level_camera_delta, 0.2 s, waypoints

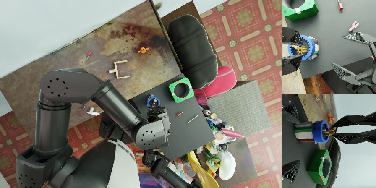R 91 741 -242, 22 25 94, 97 0 -23, 85. L 77 672 -153, 0 100 -1, -99 0 -15, 21. Camera 819, 0 99 -11, 100 0 0

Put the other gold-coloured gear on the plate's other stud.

R500500500500500500499 L500502501500500500479
